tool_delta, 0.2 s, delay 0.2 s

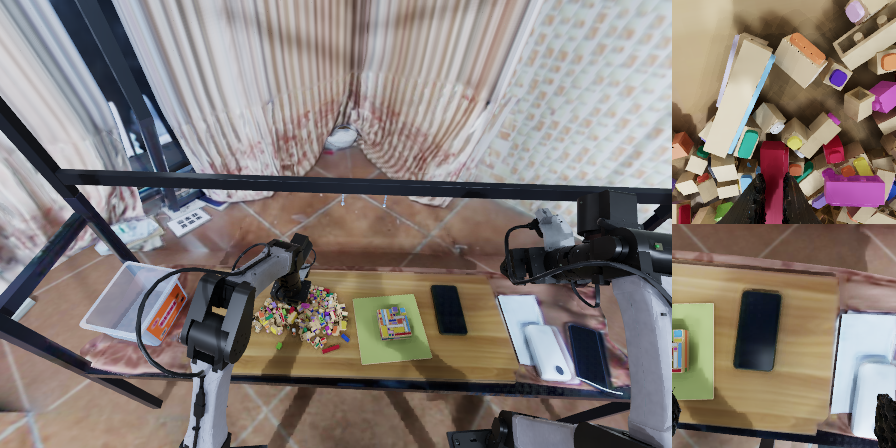R 400 517 345, -3 87 49, 100 0 5, 94. L -119 820 419, -1 100 -1, 98 0 -20, 11. Camera 843, 1 74 67, 100 -1 0

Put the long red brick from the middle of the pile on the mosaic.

L505501461498509500495
